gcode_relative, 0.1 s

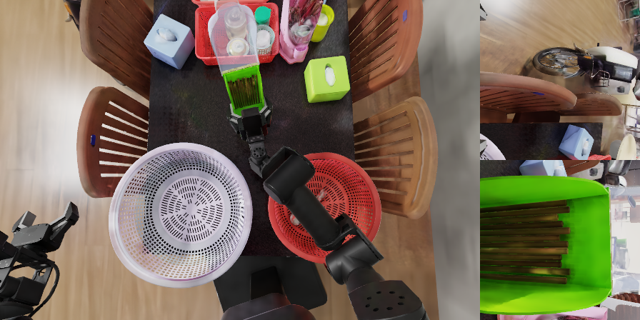R 541 -179 202, 92 -15 -37, -14 -99 4, 94. L 422 397 308, 80 -11 -59, -13 -99 1, 107. Camera 288 -104 937, 12 1 -99, -34 -94 -5

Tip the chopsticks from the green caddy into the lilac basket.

T1 G91 G1 X-5.2 Y13.2 Z7.2 A-5.3 B0.5 C3.9 S81.7
